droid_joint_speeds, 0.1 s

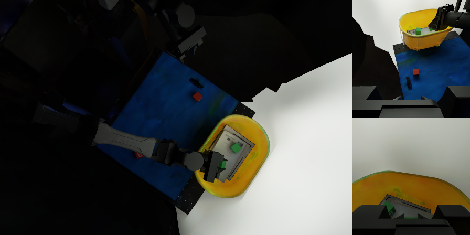R joints 18 161 152 -9 -4 4, 698 -8 104, 88 36 -31, 36 -93 -9, 26. L joints -1 81 71 -33 12 11, 378 216 194, 71 -22 -67, -29 -96 0, 42. Camera 517 -55 1066, -6 9 -99, 83 56 0

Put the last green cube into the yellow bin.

[0.00, 0.02, 0.04, -0.02, 0.00, 0.00, 1.00, 0.00, 0.00, 0.00, 0.00, 0.00, 0.00, 0.44]
